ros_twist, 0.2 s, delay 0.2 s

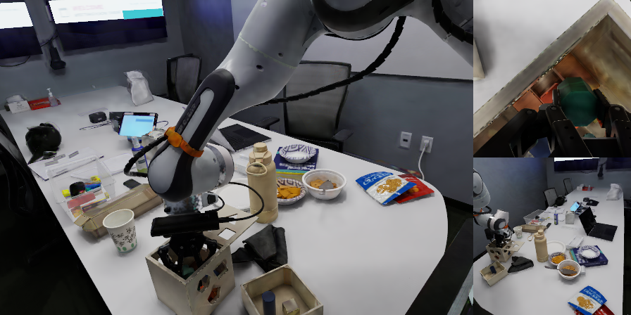R 506 328 71, -28 25 -93, 55 83 6, 37. Camera 37 523 613, 71 -56 -43, -65 -75 -10

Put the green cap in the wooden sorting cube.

twist: {linear: {x: 0.001, y: -0.001, z: 0.002}, angular: {x: 0.00, y: 0.00, z: 0.00}}
gripper: {position: 0.000}
